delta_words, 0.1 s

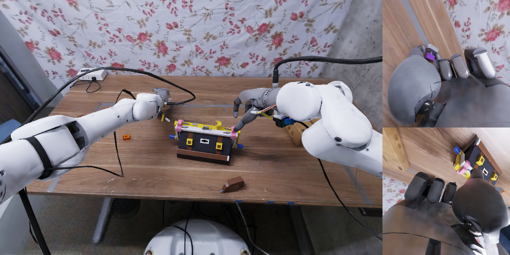R 145 443 439, -17 98 2, -19 -1 -98, 51, tips -46 -130 238, -44 -194 239, -13 -138 139, 5 -143 129, 24 -149 124. L -202 601 725, -74 40 55, 61 4 79, 34, tips -58 146 225, -56 188 225, -25 148 130, -6 153 123, 13 163 111. Camera 617, -1 73 69, 100 1 0

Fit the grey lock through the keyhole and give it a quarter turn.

R right 0 tipaway 0 open 3t500500500i500500500m500500500r500500500l500500500 L left 1 away 2 cw 1 open 3t500500500i500500500
